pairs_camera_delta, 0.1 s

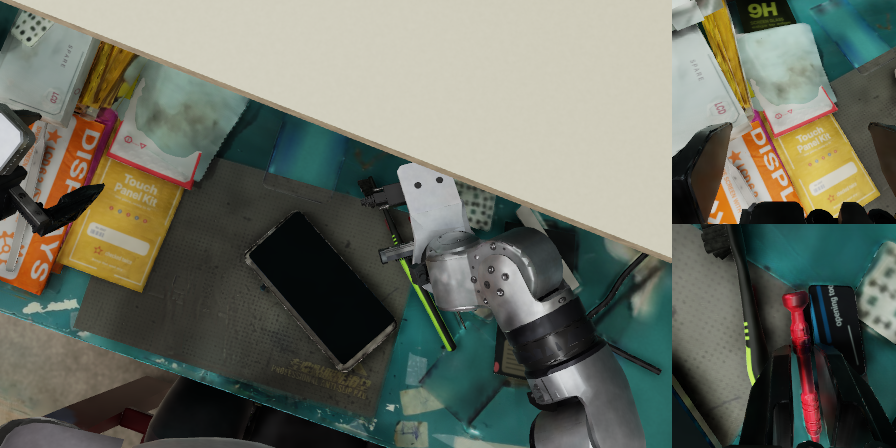R 92 21 880, -7 -10 99, 96 -26 4, 13. L -238 -60 766, 55 -38 74, 67 73 -12, 80. Camera 891, 0 -15 -99

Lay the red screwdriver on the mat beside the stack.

R: position x=-5 y=-5 z=-23 rotation rx=+0.8 ry=-1.0 rz=-1.0 grip=-13 | L: position x=+0 y=+0 z=+0 rotation rx=+0.0 ry=+0.0 rz=-0.1 grip=+1
